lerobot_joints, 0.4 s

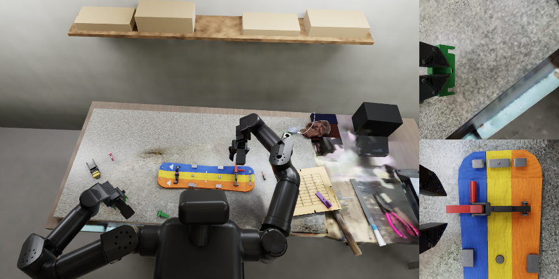R joints 86 -158 -67 -49 17 -59 54, 520 -160 73, 0 1 -100, 2 100 1, 39. L joints -108 116 -127 -132 -40 -16 -69, 248 446 64, 16 17 -97, -75 66 -1, 10. Camera -151 -37 1344, 53 2 -85, 5 -100 0
{"right_j1.pos": 85.7, "right_j2.pos": -158.3, "right_j3.pos": -67.2, "right_j4.pos": -49.2, "right_j5.pos": 17.1, "right_j6.pos": -58.8, "right_j7.pos": 53.7, "right_grip.pos": 38, "left_j1.pos": -107.8, "left_j2.pos": 115.6, "left_j3.pos": -126.8, "left_j4.pos": -131.7, "left_j5.pos": -40.4, "left_j6.pos": -15.7, "left_j7.pos": -69.5, "left_grip.pos": 10}

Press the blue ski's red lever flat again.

{"right_j1.pos": 85.5, "right_j2.pos": -158.1, "right_j3.pos": -67.1, "right_j4.pos": -50.7, "right_j5.pos": 17.1, "right_j6.pos": -57.5, "right_j7.pos": 53.8, "right_grip.pos": 38, "left_j1.pos": -107.8, "left_j2.pos": 115.6, "left_j3.pos": -126.8, "left_j4.pos": -131.7, "left_j5.pos": -40.4, "left_j6.pos": -15.7, "left_j7.pos": -69.5, "left_grip.pos": 0}
